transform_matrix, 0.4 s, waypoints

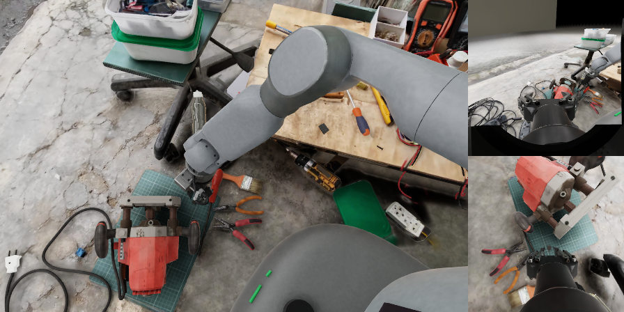R 489 -68 31, 6 23 -97, 100 -1 6, 30. L 300 337 388, 78 -22 -58, -28 -96 -1, 97. Camera 241 40 961, 25 -30 -92, -77 -63 0
right matrix: -0.007 0.998 0.056 0.489 0.972 -0.007 0.234 -0.068 0.234 0.056 -0.971 0.031; gripper: 0.030
left matrix: 0.555 -0.277 0.785 0.300 -0.171 -0.961 -0.218 0.337 0.814 -0.014 -0.580 0.388; gripper: 0.097

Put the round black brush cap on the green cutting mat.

right matrix: 0.192 0.976 0.100 0.490 0.947 -0.211 0.240 -0.164 0.256 0.049 -0.966 0.156; gripper: 0.042
